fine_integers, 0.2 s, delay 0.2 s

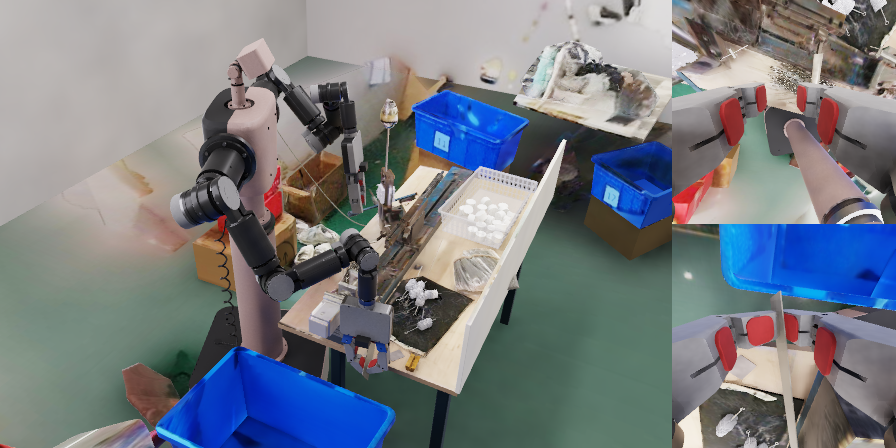R 419 -413 -10, 0 -1 -100, -97 25 0, 0. L 358 144 209, 14 -15 -98, -14 -98 13, 51. Camera 457 -1623 1346, -8 82 -56, 99 10 0
41856,-41304,-1025,19202,-24847,107,0,35817,14421,20909,29893,-2033,2307,5077

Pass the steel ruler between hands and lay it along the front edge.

41836,-41289,-1034,19205,-24843,106,0,35817,14421,20909,29888,-2045,2304,5279
